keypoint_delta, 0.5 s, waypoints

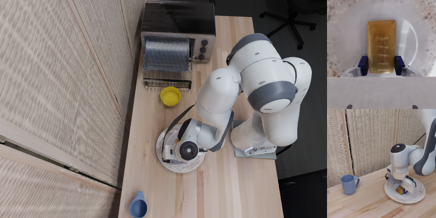R 88 1060 250, -1 98 21, 100 1 3, 47. Camera 1084, 0 91 42, 100 0 0

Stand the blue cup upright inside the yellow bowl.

R502500500476500500525501501
